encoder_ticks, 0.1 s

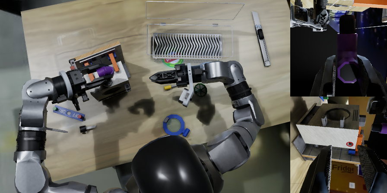R joints -15 -42 -9 2 -29 -70 30, 253 -90 137, 38 91 -18, 5 17 98, 31. L joints -101 66 -88 15 94 -4 66, 306 24 240, -6 -95 -32, 100 -6 -1, 23. Camera 100 19 931, 15 -8 -99, -46 -89 0
1881,1569,1949,2073,1718,1257,2390,31,899,2803,1050,2217,3116,2001,2799,23

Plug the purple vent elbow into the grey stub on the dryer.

1887,1571,1952,2063,1729,1264,2391,31,897,2815,1038,2219,3103,2019,2815,0
